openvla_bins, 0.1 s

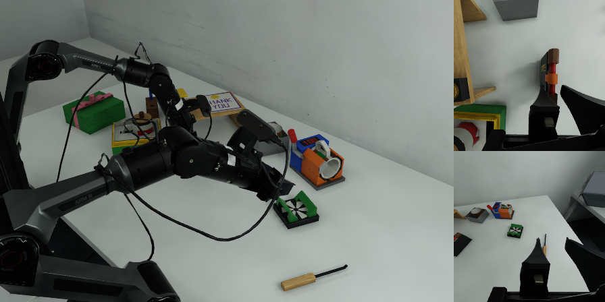R 88 51 796, 70 24 67, 53 45 -72, 49. L -93 -11 1226, 32 75 58, 24 53 -81, 34. Camera 738, -1 -84 -54

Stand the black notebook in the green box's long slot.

128 128 128 128 128 128 127 128 129 128 128 128 128 88
